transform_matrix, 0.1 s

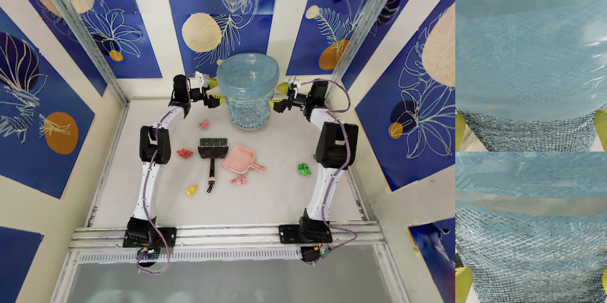R 561 -225 209, 43 90 -9, 90 -44 -6, 96. L 600 16 205, 19 -98 -1, -98 -19 2, 97. Camera -108 -5 846, 51 0 -86, -2 -100 -1
right matrix: 0.090 0.896 0.434 0.561 0.058 -0.440 0.896 -0.225 0.994 -0.055 -0.091 0.209; gripper: 0.096
left matrix: 0.019 -0.982 0.190 0.600 -0.002 -0.190 -0.982 0.016 1.000 0.018 -0.006 0.205; gripper: 0.097

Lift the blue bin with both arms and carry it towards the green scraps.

right matrix: 0.035 0.896 0.443 0.561 0.074 -0.444 0.893 -0.219 0.997 0.001 -0.081 0.208; gripper: 0.097
left matrix: 0.035 -0.986 0.160 0.593 -0.010 -0.161 -0.987 -0.001 0.999 0.033 -0.015 0.203
